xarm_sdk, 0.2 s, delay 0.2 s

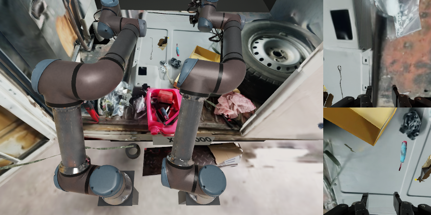R 938 -247 253, 53 0 -85, 0 100 0, 44. L 818 233 225, 35 0 -94, 0 100 0, 35. Camera -118 11 930, 53 -2 -85, -1 -100 2
right.set_servo_cartesian([938.1, -247.3, 253.3, -180.0, 32.0, 180.0])
right.set_gripper_position(430)
left.set_servo_cartesian([818.5, 232.8, 224.8, 180.0, 20.3, -179.9])
left.set_gripper_position(342)

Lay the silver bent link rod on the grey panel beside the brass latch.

right.set_servo_cartesian([938.1, -247.4, 253.3, -180.0, 32.0, 179.9])
left.set_servo_cartesian([820.0, 230.8, 221.8, 179.9, 20.2, -179.9])
left.set_gripper_position(347)
